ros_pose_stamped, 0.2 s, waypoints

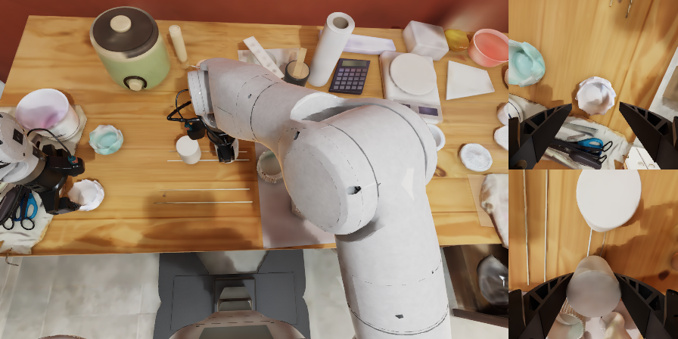R 451 22 62, 1 -1 -100, 98 17 1, 59. L 329 387 75, 0 0 -100, -97 -26 0, 88. Camera 146 1 721, 34 -7 -94, -3 -100 7
right_pose: {position: {x: 0.4508, y: 0.0224, z: 0.0623}, orientation: {x: 0.643, y: 0.766, z: 0.001, w: 0.006}}
right_gripper: {position: 0.0594}
left_pose: {position: {x: 0.3289, y: 0.3865, z: 0.0753}, orientation: {x: -0.794, y: 0.608, z: -0.001, w: 0.003}}
left_gripper: {position: 0.0877}

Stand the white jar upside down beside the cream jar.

right_pose: {position: {x: 0.4486, y: 0.0252, z: 0.0573}, orientation: {x: 0.643, y: 0.765, z: 0.002, w: -0.002}}
right_gripper: {position: 0.0385}
left_pose: {position: {x: 0.3289, y: 0.3865, z: 0.0752}, orientation: {x: -0.794, y: 0.608, z: -0.001, w: 0.003}}
left_gripper: {position: 0.0879}
